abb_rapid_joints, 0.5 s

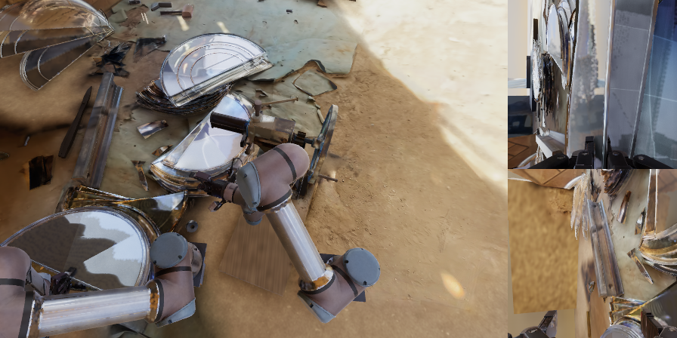R joints 130 -35 117 -247 -61 -97, 331 315 328, 33 92 -23, -8 -21 -97, 88. L joints 197 -38 106 -120 -146 44, -55 780 163, 89 -8 -44, -44 4 -90, 12. Camera -185 34 1357, 50 2 -87, 8 -100 2
T_ROB_R: MoveAbsJ [130.1,-34.7,117.0,-247.2,-61.2,-96.6], vmax, fine, tool0;
T_ROB_R: g_MoveTo 87.6;
T_ROB_L: MoveAbsJ [197.3,-38.2,106.0,-119.9,-145.7,43.7], vmax, fine, tool0;
T_ROB_L: g_MoveTo 11.6;

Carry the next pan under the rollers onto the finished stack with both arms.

T_ROB_R: g_MoveTo 87.4;
T_ROB_L: MoveAbsJ [197.4,-37.3,105.7,-120.4,-145.7,43.8], vmax, fine, tool0;
T_ROB_L: g_MoveTo 0.0;
